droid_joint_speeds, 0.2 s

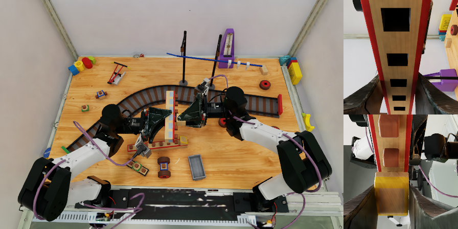R joints 28 86 43 42 -63 89, 222 2 252, -2 100 0, 1 0 -100, 31. L joints -25 68 26 44 66 88, 232 46 251, -1 -100 3, 1 -3 -100, 31. Camera -178 10 953, 51 3 -86, 2 -100 -2

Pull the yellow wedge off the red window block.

[-0.10, -0.01, -0.03, 0.02, -0.12, -0.03, 0.79, 0.11, -0.01, -0.02, 0.09, -0.08, -0.02, 0.79]
